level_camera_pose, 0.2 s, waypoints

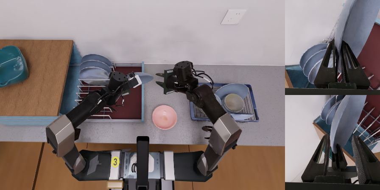R 78 680 364, -58 62 54, 2 67 -74, 30. L -74 697 374, 27 58 77, 44 64 -63, 4. Camera 1025, 0 92 38, 100 -1 0
R519670341442562554502567426030 L482674343527558577544564437004

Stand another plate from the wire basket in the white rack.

R535671336456574551509560420030 L468675347520563575535567435000
